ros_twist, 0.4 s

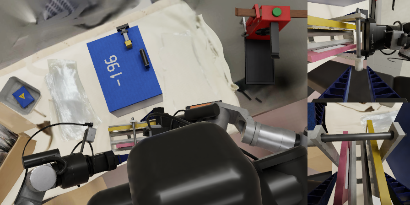R 202 19 31, 15 77 -62, 98 -18 1, 94. L 149 69 116, 2 -89 -46, -9 -46 89, 36. Camera 125 9 1110, 16 -5 -99, -30 -95 0

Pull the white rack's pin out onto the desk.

right_twist: {linear: {x: 0.000, y: 0.000, z: 0.000}, angular: {x: 0.00, y: 0.00, z: 0.00}}
right_gripper: {position: 0.093}
left_twist: {linear: {x: 0.002, y: -0.014, z: -0.010}, angular: {x: 0.00, y: 0.01, z: 0.00}}
left_gripper: {position: 0.000}
